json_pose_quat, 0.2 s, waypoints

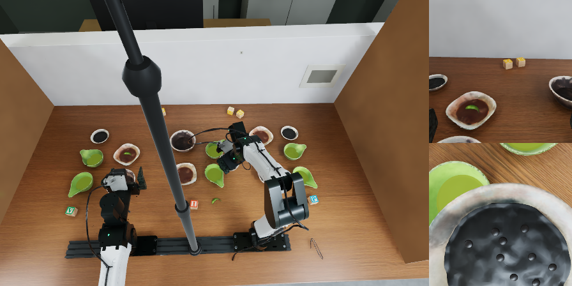R 306 -147 128, 26 20 -94, 60 -80 -1, 89. L 242 255 191, 100 3 -8, 3 -100 2, 101. Camera -175 -49 995, 55 -4 -83, -4 -100 2
{"right": {"position": [0.306, -0.147, 0.128], "rotation": [0.056, -0.936, -0.311, -0.158], "gripper": 0.089}, "left": {"position": [0.242, 0.255, 0.191], "rotation": [0.002, -0.734, -0.019, -0.679], "gripper": 0.101}}

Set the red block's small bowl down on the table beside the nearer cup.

{"right": {"position": [0.305, -0.168, 0.109], "rotation": [0.067, -0.911, -0.372, -0.165], "gripper": 0.076}}
